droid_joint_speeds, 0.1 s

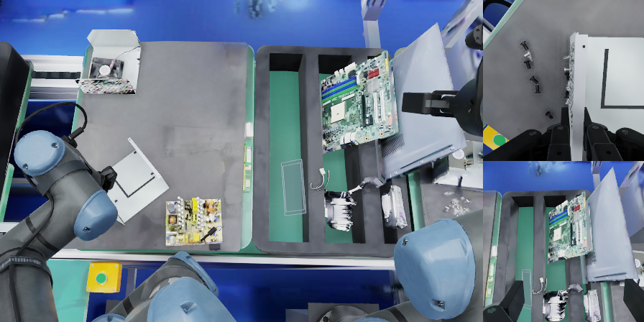R joints -73 -54 -111 -77 81 16, 374 -295 444, 48 -1 -87, -3 -100 0, 88. L joints -47 -77 -144 -48 90 -1, 309 335 72, 0 0 -100, 68 -74 0, 12. Camera 90 2 992, 32 1 -95, 1 -100 0

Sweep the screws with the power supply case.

[0.00, 0.00, 0.00, 0.00, 0.00, 0.00, 0.00, 0.20, 0.07, -0.06, -0.01, 0.00, 0.20, 0.87]
